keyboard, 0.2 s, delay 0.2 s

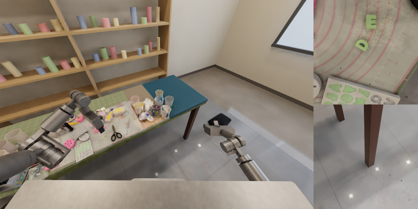R 396 676 461, -1 66 75, 100 1 0, 82. L -403 610 413, 0 100 0, 80 0 -60, 82. Base. Camera 726, -1 69 72, 100 1 0

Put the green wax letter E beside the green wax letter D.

esc
